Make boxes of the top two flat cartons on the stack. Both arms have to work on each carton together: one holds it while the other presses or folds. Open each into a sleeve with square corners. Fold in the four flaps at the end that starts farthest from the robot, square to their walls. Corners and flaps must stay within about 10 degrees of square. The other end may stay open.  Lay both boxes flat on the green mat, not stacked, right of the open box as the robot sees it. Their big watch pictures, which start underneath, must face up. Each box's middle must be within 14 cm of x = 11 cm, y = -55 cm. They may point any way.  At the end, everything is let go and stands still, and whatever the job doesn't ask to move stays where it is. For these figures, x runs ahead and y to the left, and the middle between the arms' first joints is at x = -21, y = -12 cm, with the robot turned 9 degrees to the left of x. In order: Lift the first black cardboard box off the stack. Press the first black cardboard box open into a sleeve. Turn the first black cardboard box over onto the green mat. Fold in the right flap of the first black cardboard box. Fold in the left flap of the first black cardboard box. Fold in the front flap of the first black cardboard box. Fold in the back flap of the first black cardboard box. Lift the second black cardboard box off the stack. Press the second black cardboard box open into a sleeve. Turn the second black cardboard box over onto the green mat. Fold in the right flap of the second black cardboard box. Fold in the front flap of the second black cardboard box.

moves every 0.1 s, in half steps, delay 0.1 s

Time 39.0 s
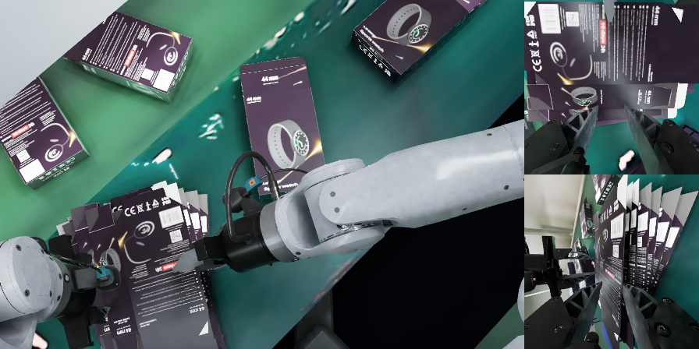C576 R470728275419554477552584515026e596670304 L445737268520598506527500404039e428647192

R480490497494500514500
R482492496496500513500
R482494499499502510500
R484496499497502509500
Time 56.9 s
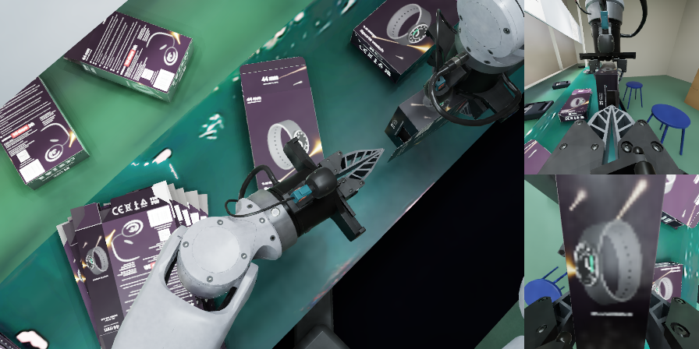C576 R562712331500600500442500581041e618605300 L540706308580520557558501419000e454681205

L528502494
L547500529
L524498532
L485500527
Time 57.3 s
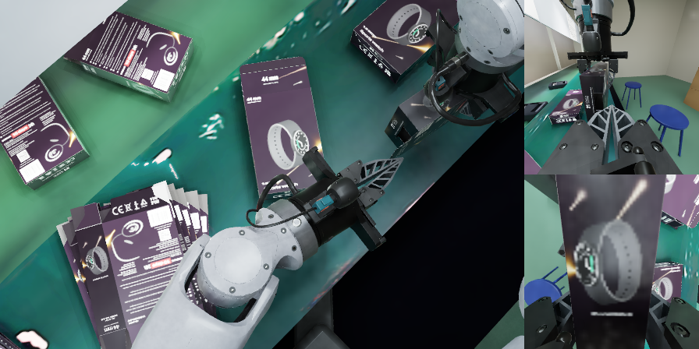C576 R562712331500600500442500581041e618605300 L546707309580520557558500418000e456682205

L476498536
L489494543
L503492534
L509494525
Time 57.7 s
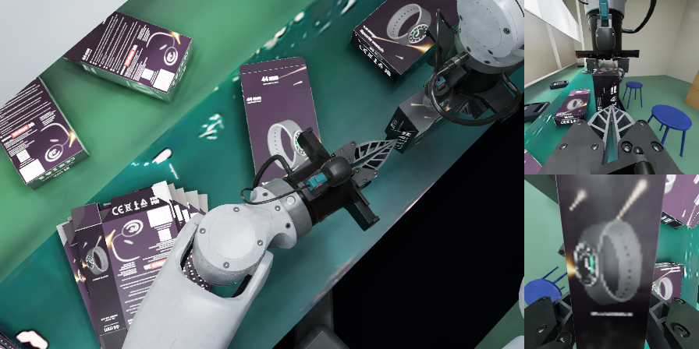C576 R562712331500600500442500581041e618605300 L543707316580521557558500419000e457681210

L507496516
L503496508
L489496494
L479496487
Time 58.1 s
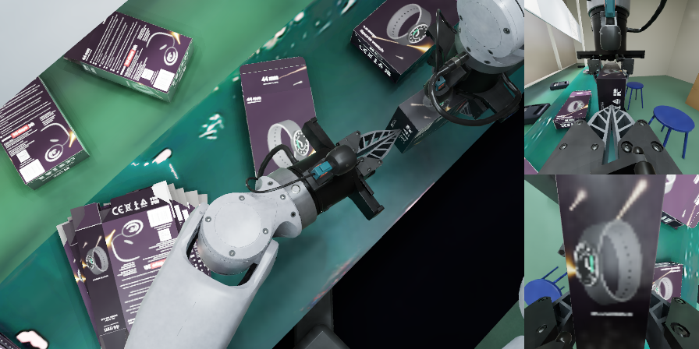C576 R562712331500600500442500581041e618605300 L544707317580520557558500418000e458681211

L476498487
L480496489
L483496492
L484496493
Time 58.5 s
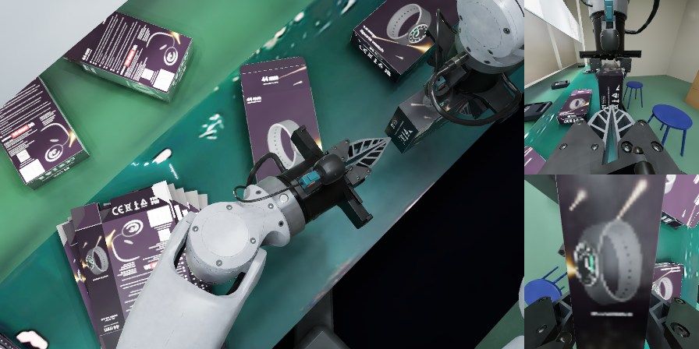C576 R562712331500600500442500581041e618605300 L540707315580521557558500419000e456681208

L487496493e497504486
L487496493e498504484
L487498493
L490498496
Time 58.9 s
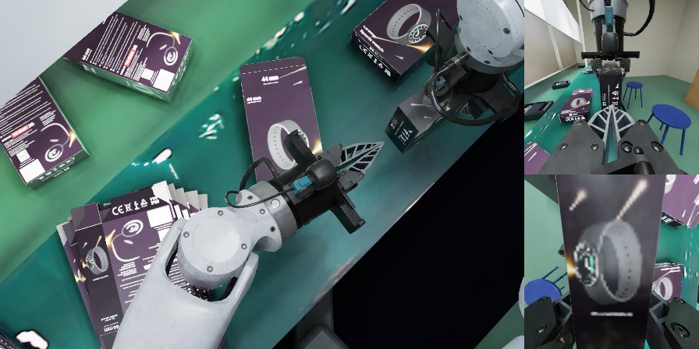C576 R562712331500600500442500581041e618605300 L538707313580520557558500419000e455681206

L496498499
hold
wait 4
R501508507509498508490 L490498493500500500540
R504514513519498515490 L482498487500500500540
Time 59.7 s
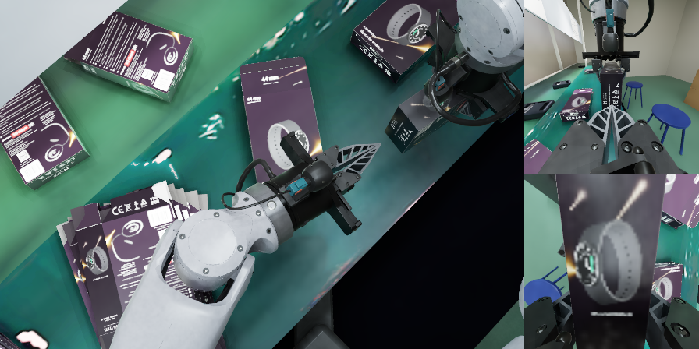C576 R561713332497600503441496581041e619603298 L537706312580520557558500418012e454681205

R516516513524498518490 L474498483500500500527
R517518514527496521490 L472496480501500499507
R520520514527498521490 L466494478
R517520514527498521490 L463492475
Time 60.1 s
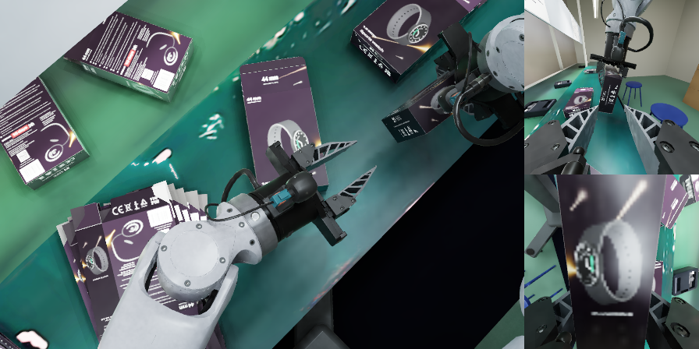C576 R563717336480595523442470576041e620599294 L531706308580520557558500418039e451679200

R517522514527498521490 L462490476
R517522511527498521490 L462488476
R517524511526496522490 L462486476
R517526511524496521490 L463482478
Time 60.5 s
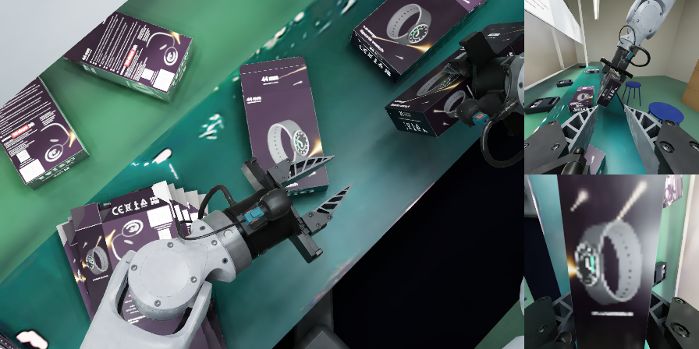C576 R565720340463583542448444564041e621599293 L524704303580520557558500418039e447677194

R517528511524498521490 L463482478
R513528510526496522490 L463482478
R514530508526496522490 L462482476
R513532507524496521490 L462480476
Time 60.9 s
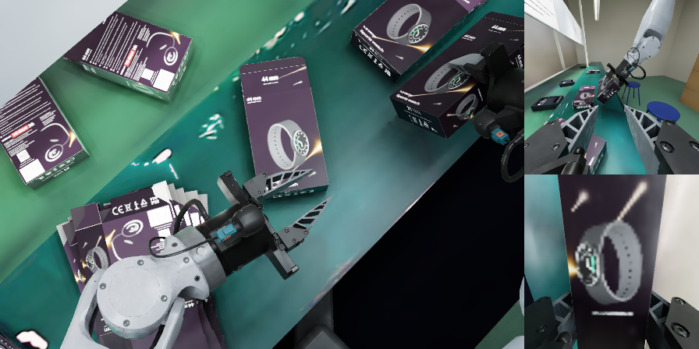C576 R567723345449564557458423548041e621607297 L517700298580520557558499418039e443674188

R509538508521496518490 L466482480
R504544513517496517490 L470484482
R497550511509498508490 L474486483
R493556510 L476488487
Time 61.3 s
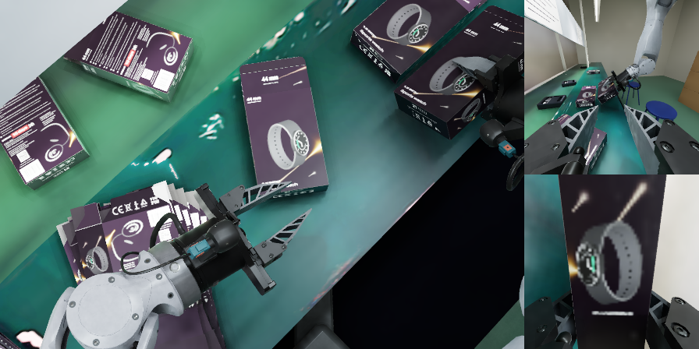C576 R569730348442550564466414537041e620619302 L511697294580520557558500418039e441671183

R492540506 L486492494
R496528501 L494496500
R499516499
R499508496
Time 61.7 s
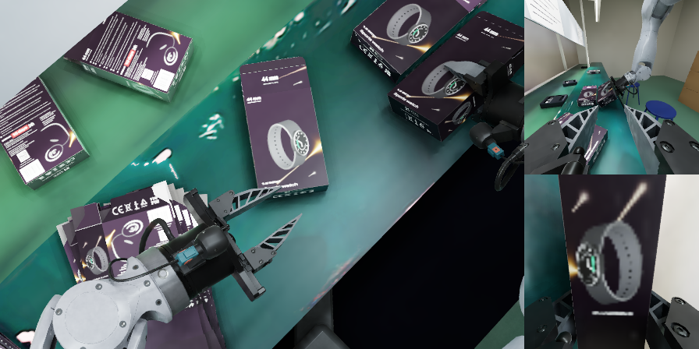C576 R568736349442550564466414537041e618626305 L509697293580520557558500419039e440670181

R500502497
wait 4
R501502499501500501516
R501500499501500501516
R500502497499500501514
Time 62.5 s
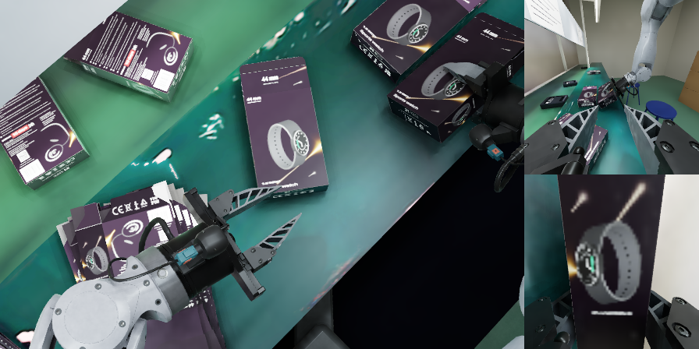C576 R568736349442550564466413536054e618626305 L509696293580520557558500419039e440670182

hold
hold
hold
hold
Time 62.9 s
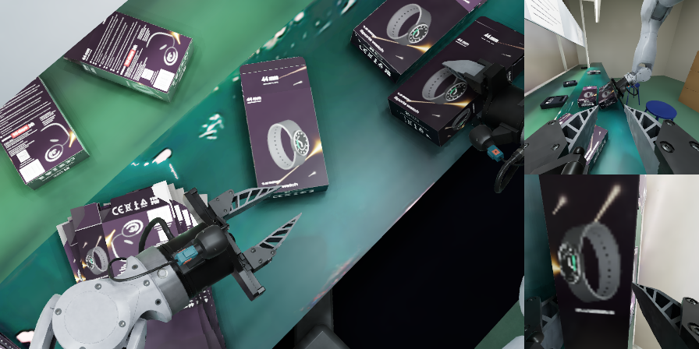C576 R568736349442550564467413537056e618627305 L509696293580520557558500419039e440670182

R506500494
R510500490
R522502474
R532502464
R545506452
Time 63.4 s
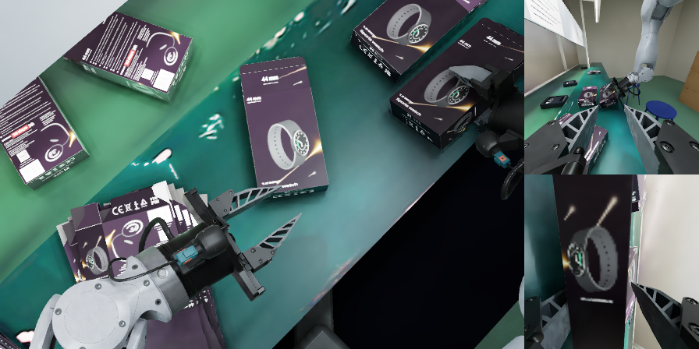C576 R572737345441549564467413536056e618627305 L509696293580520557558500419039e440670182

R551506446
R532506464
R529508464
R539504454
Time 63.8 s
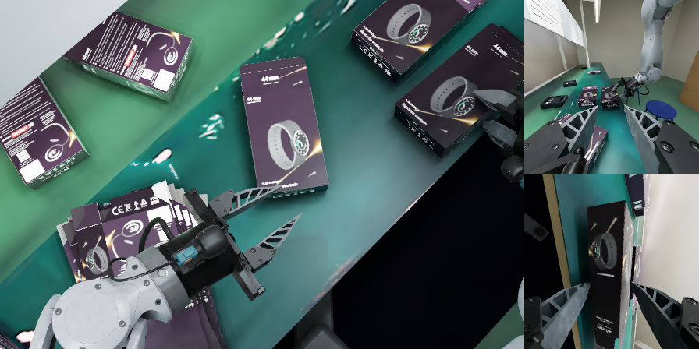C576 R579737337441549565467413536056e618627305 L509696293580520557558500419039e440670182

R531508463
R521480473
R521448473
R528424477
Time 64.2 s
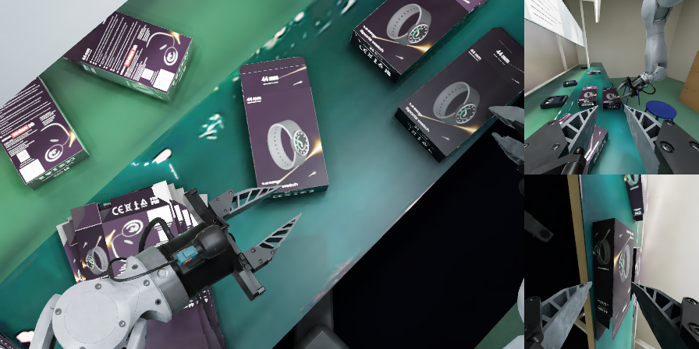C576 R585733330441549564467413537056e619623304 L509696293580520557558500419039e440670182

R523412486
R514410497
R507416504
R504450504
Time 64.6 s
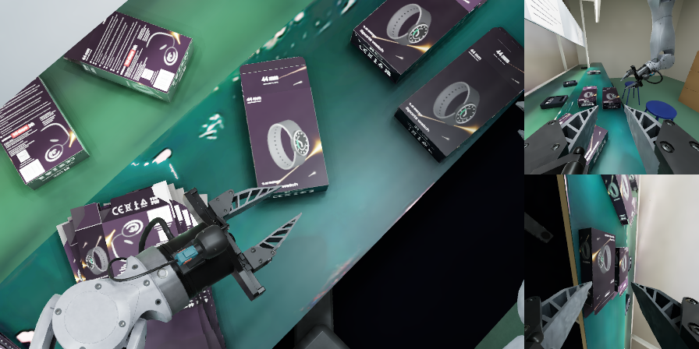C576 R587716327441550564467413537056e619609300 L509696293580520557558500419039e440670182

R504482504
hold
hold
hold
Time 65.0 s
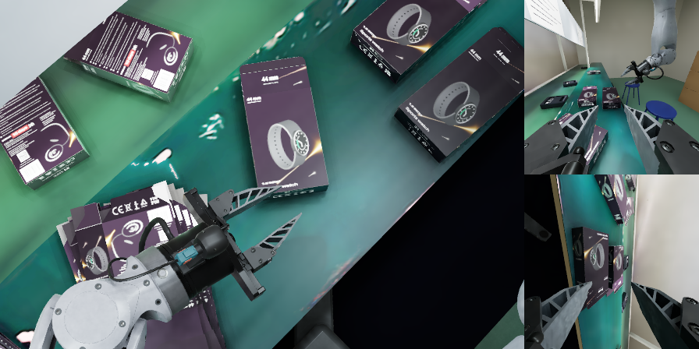C576 R588714328442550564467413537056e619604299 L509696293580520557558500419039e440670182

hold
hold
hold
hold
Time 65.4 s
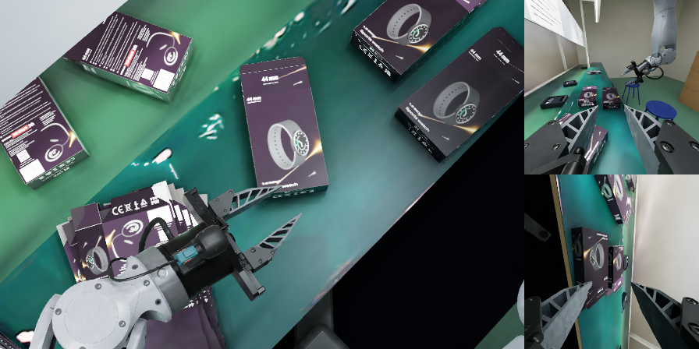C576 R587714328441550564467413537056e619604299 L509696293580520557558500419039e440670182

hold
hold
hold
hold
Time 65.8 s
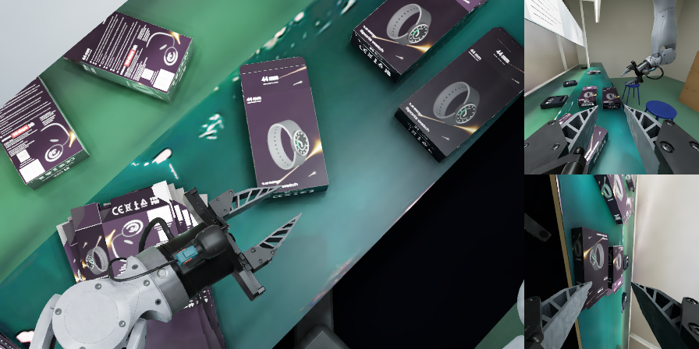C576 R587714328441550564467413537056e619604299 L509696293580520557558500419039e440670182

hold
hold
hold
hold
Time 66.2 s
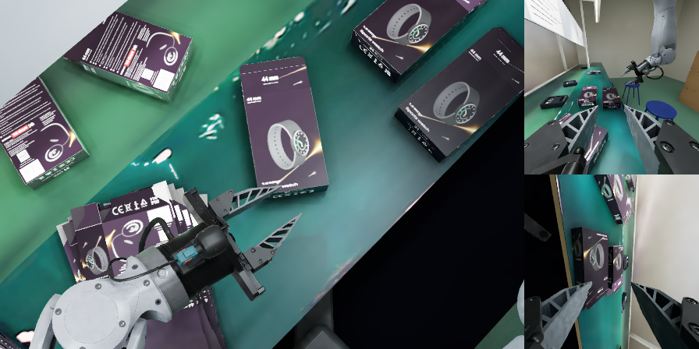C576 R587714328441550564467413537056e619604299 L509696293580520557558500419039e440670182

done
